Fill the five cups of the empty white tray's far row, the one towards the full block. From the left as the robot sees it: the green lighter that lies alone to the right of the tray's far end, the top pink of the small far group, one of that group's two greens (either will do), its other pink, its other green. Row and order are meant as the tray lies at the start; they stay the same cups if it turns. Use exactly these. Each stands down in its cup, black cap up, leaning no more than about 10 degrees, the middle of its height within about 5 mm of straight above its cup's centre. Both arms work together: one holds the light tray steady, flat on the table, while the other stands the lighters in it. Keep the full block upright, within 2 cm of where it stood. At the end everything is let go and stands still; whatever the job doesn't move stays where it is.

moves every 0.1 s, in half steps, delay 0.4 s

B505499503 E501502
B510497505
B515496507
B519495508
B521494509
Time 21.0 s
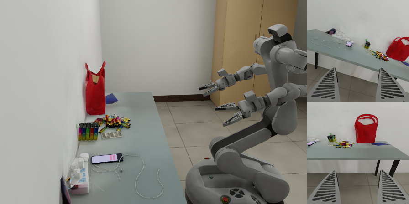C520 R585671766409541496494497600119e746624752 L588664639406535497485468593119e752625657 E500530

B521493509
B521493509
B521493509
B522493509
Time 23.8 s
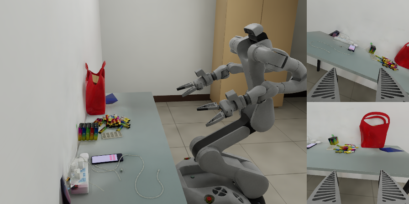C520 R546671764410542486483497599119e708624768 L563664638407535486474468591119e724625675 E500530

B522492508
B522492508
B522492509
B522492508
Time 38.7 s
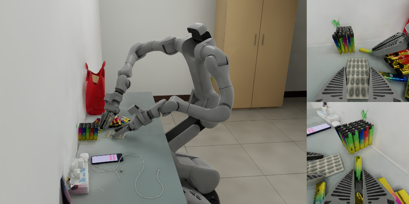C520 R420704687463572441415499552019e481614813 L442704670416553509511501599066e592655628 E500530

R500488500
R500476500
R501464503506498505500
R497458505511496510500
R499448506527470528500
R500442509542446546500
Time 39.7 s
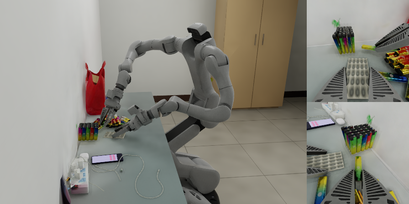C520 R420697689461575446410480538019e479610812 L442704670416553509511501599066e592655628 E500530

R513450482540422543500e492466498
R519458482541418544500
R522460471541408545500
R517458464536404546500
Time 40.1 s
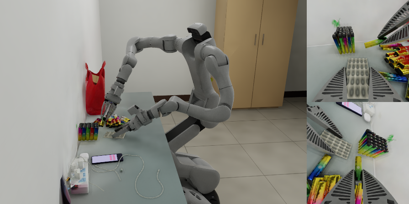C520 R422688690460578453418446481019e474603809 L442704670416553509511501599066e592655628 E500530

R511468461528406544500e497476501
R512478459522408543500e494488493
R518498462518406542500
R516504457515404543500
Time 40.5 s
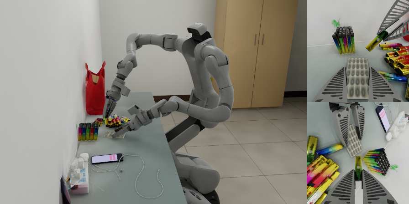C520 R427683686464580453462441429019e473596809 L442704670416553509511501599066e592655628 E500530

R513510458512402545500
R512514455507402547500
R506518459502408547500e484518468
R506514474500444529500e491522481
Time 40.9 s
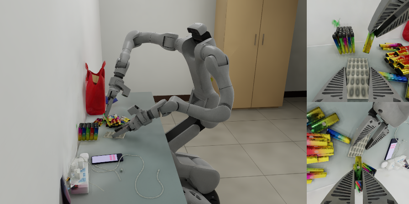C520 R430680678473578443534452419019e471593807 L442704670416553509511501599066e592655628 E500530

R508524477498446528500
R506514478498456523500
R504510478496472514500
R501510474494476508500
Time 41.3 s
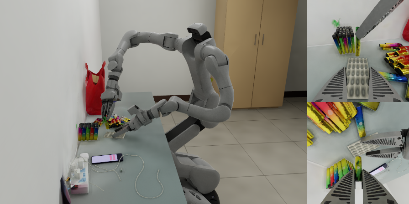C520 R431683670487573433588477458019e468592800 L442704670416553509511501599066e592655628 E500530

R498512477496484505500
R496510480
R500506487
R501502489
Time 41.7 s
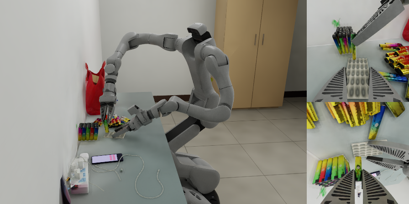C520 R431686666496571429598490484019e466594798 L442704670416553509511501599066e592655628 E500530

R500496491
R502494492
R501494494
R501494494
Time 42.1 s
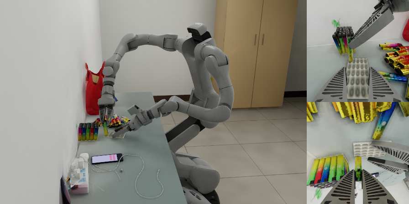C520 R431689664498570429599491488019e465596795 L442704670416553509511501599066e592655628 E500530

R501492494
R500494496
R500494496
R500496496
R499496497
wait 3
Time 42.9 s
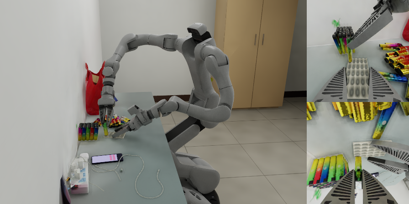C520 R431689664498570429599491489019e465596794 L442704670416553509511501599066e592655628 E500530

R499504502
R498508504
R498512504
R501514503
R502514501
R500512500
R496508503
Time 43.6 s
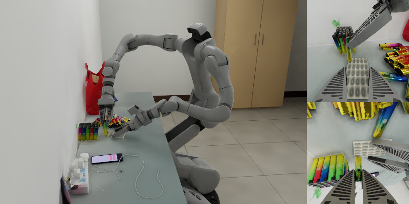C520 R430689663498570428599491489019e465596794 L442704670416553509511501599066e592655628 E500530

R494506504
R494506504
R499508502
R504512502
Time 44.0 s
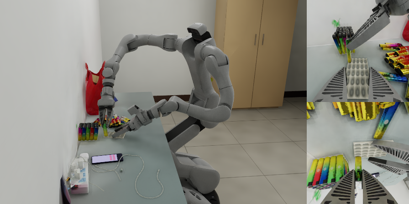C520 R430690663498570428599491489019e465597794 L442704670416553509511501599066e592655628 E500530

R501510503
R501508503
R501506503
R501506503
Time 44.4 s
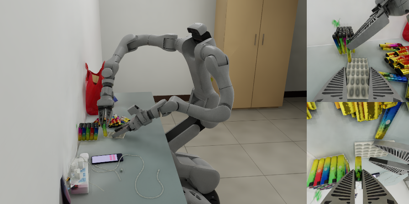C520 R430690663499570428599490489019e465597794 L442704670416553509511501599066e592655628 E500530

R501506503
R501506503
R501506503
R501504503
R501504503
R501504503
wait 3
R502502501500500504500
R504502500501500512500
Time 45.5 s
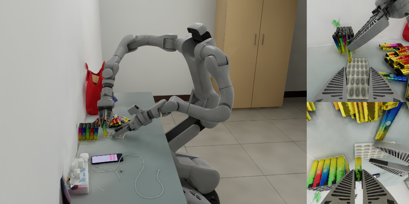C520 R430691663498570428599491489019e465597794 L442704670416553509511501599066e592655628 E500530

R506500501501502512500
R508500502501500512500
R505500503501500507514
R502500501501500503509
R499498502500500500505
R498496504
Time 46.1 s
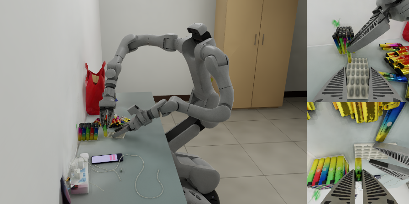C520 R431692663494570429599497488019e466597795 L442704670416553509511501599066e592655628 E500530

R501486516
R503476528
R505470536505520476500
R507468536508538451500
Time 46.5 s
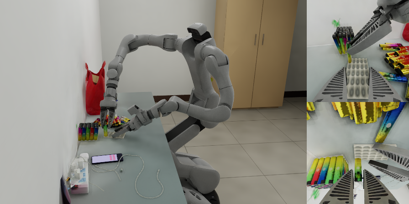C520 R431692663492570429599499488028e466597796 L442704670416553509511501599066e592655628 E500530

R505458537512548437500
R499458544515554430500
R498460543519556431500e487488472
R495466544521558435500e486492469
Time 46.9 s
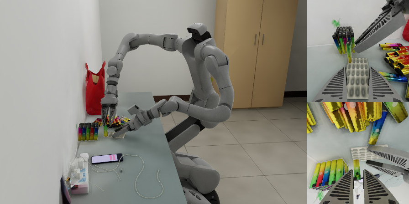C520 R433690668494571430598492483028e467595799 L442704670416553509511501599066e592655628 E500530

R498484547525558441500
R494492532519538465500
R490486526517538468500
R497488521512528475500
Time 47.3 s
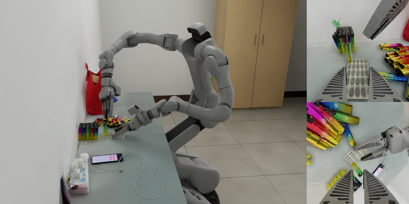C520 R434680676506578438564449442028e465591795 L442704670416553509511501599066e592655628 E500530

R483490527518544471500
R482492538524566458500
R466498548529582456504e509492524
R463502551531586462500e510496527
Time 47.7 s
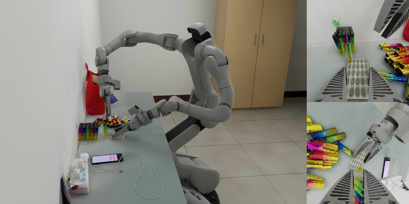C520 R433679683513583446526445421028e464589793 L442704670416553509511501599066e592655628 E500530

R465512552528592464500
R464516549526596468500
R459528554526600472500
R458534551524600476500
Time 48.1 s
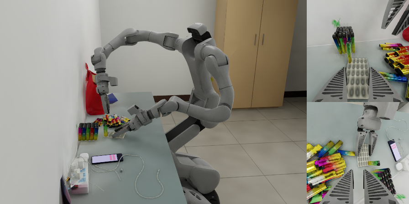C520 R429680691514588455472460413030e465587795 L442704670416553509511501599066e592655628 E500530

R473522534515562487500e497512496
R476530528512566488500e494526489
R473554534515594483500
R481562535513576486500
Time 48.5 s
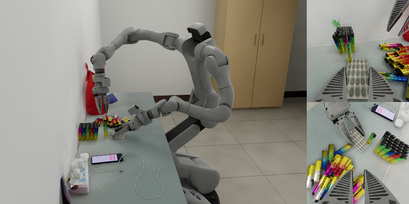C520 R420685701506593464415486449031e466585798 L442704670416553509511501599066e592655628 E500530

R490550522509542495500
R497526505503518499500
R502508501
R501496494
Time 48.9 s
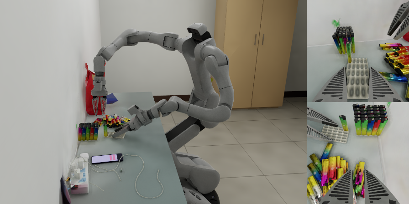C520 R413692708498596472400498501031e465589795 L442704670416553509511501599066e592655628 E500530

R501494494
R501494494
R501494494
R500496496
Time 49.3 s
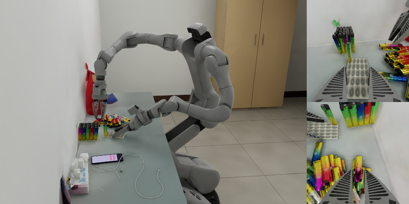C520 R412697710495597475401499514031e464592793 L442704670416553509511501599066e592655628 E500530

R502498496
hold
hold
hold
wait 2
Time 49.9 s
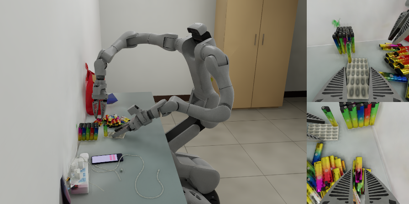C520 R413697710495597475401499514031e464592793 L442704670416553509511501599066e592655628 E500530

R497510501500502500500
R496518505500504500500
R497524505
R498524499
R499518497
R499512497
R499508497
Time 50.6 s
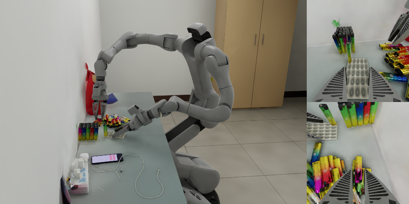C520 R412699710495597475401499515031e464593793 L442704670416553509511501599066e592655628 E500530

R497506496
R497504496500500500482
R497502496498500499482
R499500497498500499491
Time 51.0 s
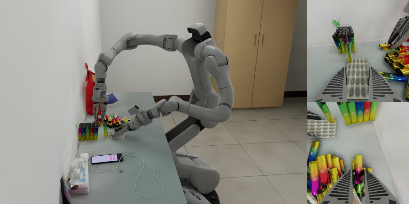C520 R412702711495597475401499516031e464594793 L442704670416553509511501599066e592655628 E500530

R501500498500500500494
R500500500500500500494
R500500500500500500494
R500500500500500500504
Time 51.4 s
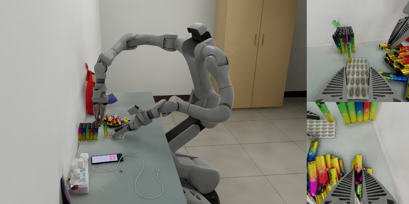C520 R412702710495597475401499516019e464595793 L442704670416553509511501599066e592655628 E500530

hold
R500494500
R500486500
R499488484
R497494468
R498496442500506500500
R501502428500512500500
R511506419502518501500e488532431
R519508421503522499500e494536429
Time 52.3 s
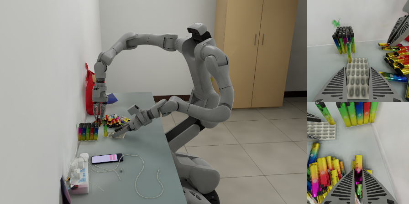C520 R412701708495597474401499516019e464594791 L442704670416553509511501599066e592655628 E500530

R529528443504520497500
R524538454503518499500
R515532476503510499500
R511522496
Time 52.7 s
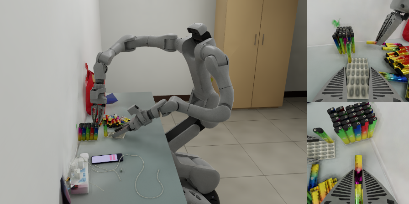C520 R412699693491596474404498526019e461597780 L442704670416553509511501599066e592655628 E500530

R503508504500500500515
R498500504500500500515
R499492502494500504510e500486529
R499488502486500507500e502488556
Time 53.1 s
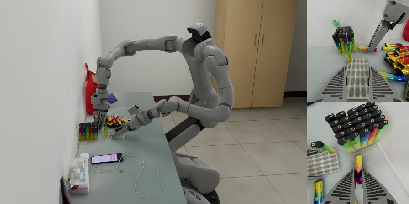C520 R415704685490596476407499536019e461603772 L442704670416553509511501599066e592655628 E500530

R495484506473500511500
R495486511463500514500
R499498522457502515500
R503504521452502517500
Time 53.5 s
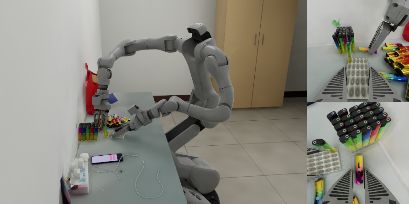C520 R416704685489596473407499535032e462603776 L442704670416553509511501599066e592655628 E500530

R510512522461502513500
R510518522472502509500
R506518511485500504500
R507524508
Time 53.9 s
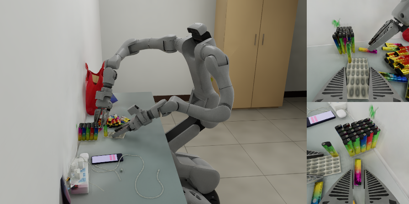C520 R415700685479583448406498535032e469606798 L442704670416553509511500599066e592655628 E500530

R503518504
R503514504
R504510502
R504508502
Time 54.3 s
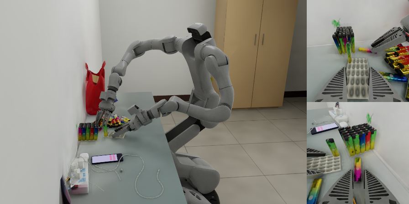C520 R416702687474571435407499536032e479610811 L442704670416553509511500599066e592655628 E500530

R504506502502500501493
R504504502502500501493
R504506500500500500483
R502504501500500500488
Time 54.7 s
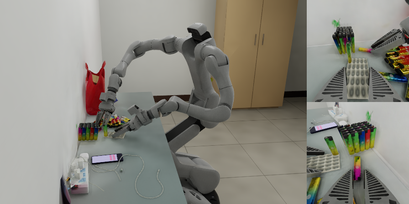C520 R416704687474571435407499536032e479611811 L442704670416553509511500599066e592655628 E500530

R500502500500500500494
R499502502500500500494
R499502502500500500494
R499502502500500500504
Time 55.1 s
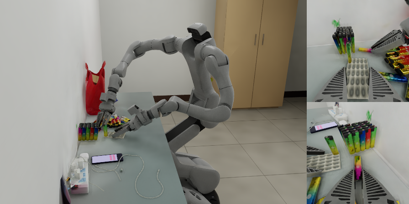C520 R416704687474571435407499536019e479611812 L442704670416553509511500599066e592655628 E500530

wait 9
R502488501
R502476501
R502464501508494511500
R501454498513490519500
R504442495527464546500
R506436496541440568500
R515434492547428570500
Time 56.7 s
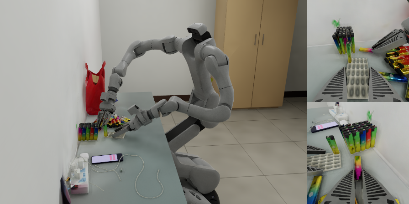C520 R417703688474572436406498535019e479610812 L442704670416553509511500599066e592655628 E500530

R518436486547426566500
R520438481546422563500
R523440475545420561500e487472490
R522444471542416557500e490474493
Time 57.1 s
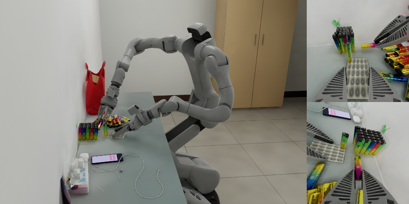C520 R418694689466576444408460501019e477605812 L442704670416553509511500599066e592655628 E500530

R534458470542410553500
R535466468538406551500
R525468465531408547500
R523482464525406545500
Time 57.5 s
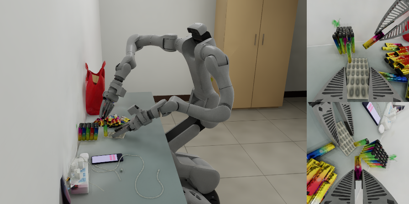C520 R422685687461577450447437443019e474599810 L442704670416553509511500599066e592655628 E500530

R521490464522404543500
R520500463514404542500e483498475
R516506461509402542500e482508472
R514526469504408539500
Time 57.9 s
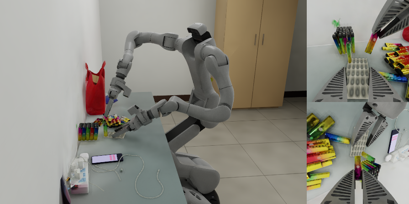C520 R429681681467578446518449416019e473593809 L442704670416553509511500599066e592655628 E500530

R511520481501444522500
R504514478496446522500
R505508480497456521500
R501510483495472511500
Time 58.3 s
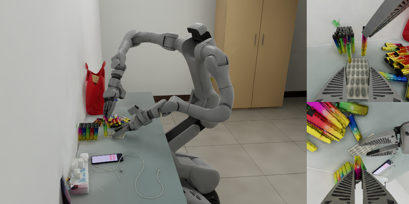C520 R432682674483574435581473448019e470591804 L442704670416553509511500599066e592655628 E500530

R499508478491476505500
R497510479493486501500
R497508479e494518484
R500504485
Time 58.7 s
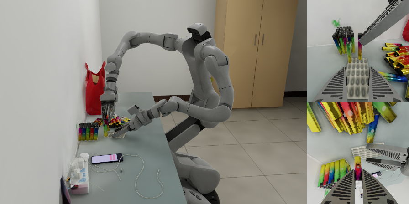C520 R432685671495572431597487479019e468593801 L442704670416553509511500599066e592655628 E500530

R502502490
R503498495
R502492492
R502490492
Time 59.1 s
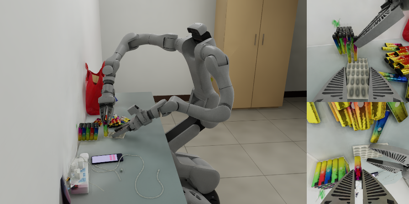C520 R431688668499570428598487487019e467596798 L442704670416553509511500599066e592655628 E500530

R502490492
R502490492
R503494495
R502496496
hold
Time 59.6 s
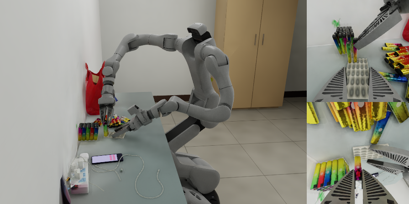C520 R431689668500570428598487487019e467596798 L442704670416553509511500599066e592655628 E500530

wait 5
R502504501
R502508501
R502512501
R500512500
R496508498
R495508497
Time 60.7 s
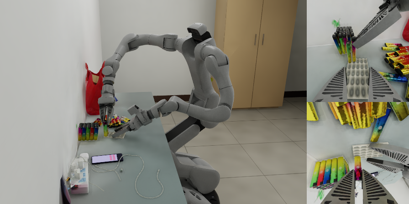C520 R431688667500570428598487487019e467596798 L442704670416553509511500599065e592655628 E500530

R491506500
R488504503
R488504503
R495508502
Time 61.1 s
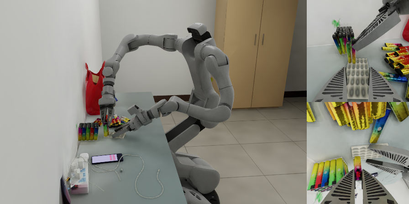C520 R432690667500569428598487487019e467597797 L442704670416553509511500599065e592655628 E500530

R499510502
R499510502
R498510504
R498508504
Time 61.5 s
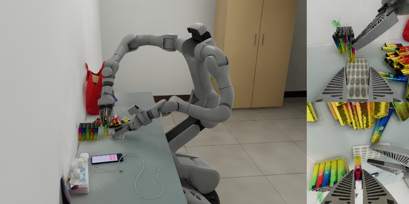C520 R431690667500569428598486487019e466597797 L442704670416553509511500599065e592655628 E500530

R498508504
R498508504
R498508504
R498508504
R497508505
R497508505
R498508504
R498508504
R498508504
R497506505
R497498505
R497490505
R502486505
R503482504
R499490502
R496498503
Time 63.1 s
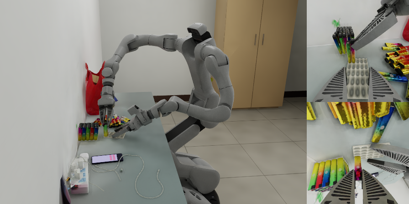C520 R431690666500569428598487488019e466597797 L442704670416553509511501599065e592655628 E500530

R495500502
R496500500
hold
R496500500
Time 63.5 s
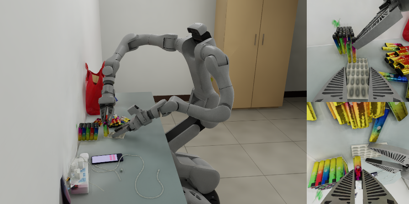C520 R432688667500570428598487488019e467596798 L442704670416553509511501599065e592655628 E500530

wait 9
R497504501
R496508500
R500510500
R505510498
R504508497
R502508496
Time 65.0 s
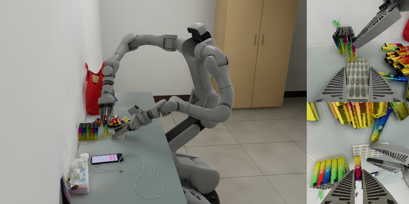C520 R431688667499569428598487487019e467597798 L442704670416553509511501599065e592655628 E500530

R498506499
R495504502
R495502502
R497506501
